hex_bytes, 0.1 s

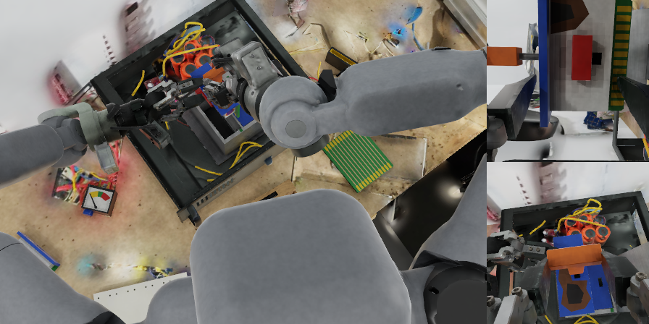R -46 988 457, -39 75 53, 80 0 59, 48. L -70 1082 471, 93 1 37, -2 100 1, 72. Camera 1293, 0 96 28, 100 0 0

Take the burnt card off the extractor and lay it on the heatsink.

800800800800800800F94800800800800800800361
